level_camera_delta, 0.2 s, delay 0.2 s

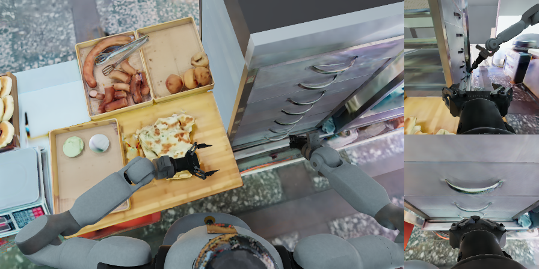R 404 1255 404, -14 80 58, 97 -1 24, 0. L 53 1078 259, 90 34 26, 28 1 -96, 99. Camera 1241, 0 95 31, 100 0 0

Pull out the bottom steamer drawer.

R500564495498500500500 L500500500500500500501
